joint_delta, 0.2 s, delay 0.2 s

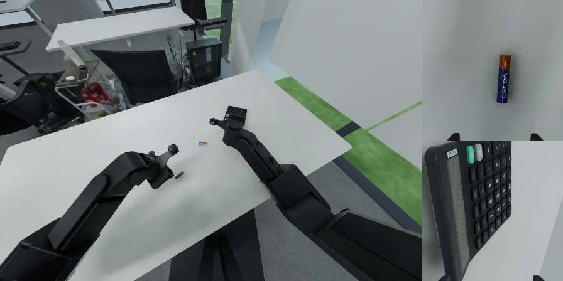R joints -17 6 36 -95 44 29 66, 589 -84 92, 81 -24 -53, 50 -19 85, 44. L joints -11 -34 -15 128 33 -13 -89, 338 197 90, 19 -19 -96, -71 -70 0, 38. Torso joints 40. Base. Camera 218 23 545, 50 2 -87, 1 -100 -1

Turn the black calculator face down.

R485490515518504507503499 L507476471509511513503499 B500500501
